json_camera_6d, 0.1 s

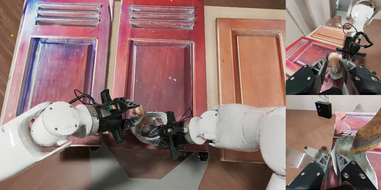R 32 145 870, -71 26 66, -7 -95 30, 8. L -18 50 746, 71 -5 70, 33 91 -26, 27. Camera 1001, 0 -29 -96
{"right": {"position": [0.032, 0.145, 0.870], "rotation": [-0.703, -0.168, -0.691, -0.068, -0.951, 0.301], "gripper": 0.008}, "left": {"position": [-0.018, 0.050, 0.746], "rotation": [0.624, -0.418, -0.660, 0.329, 0.907, -0.263], "gripper": 0.027}}

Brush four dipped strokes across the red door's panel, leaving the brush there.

{"right": {"position": [0.032, 0.145, 0.870], "rotation": [-0.703, -0.168, -0.691, -0.068, -0.951, 0.301], "gripper": 0.004}, "left": {"position": [-0.014, 0.047, 0.742], "rotation": [0.612, -0.405, -0.679, 0.326, 0.912, -0.251], "gripper": 0.000}}
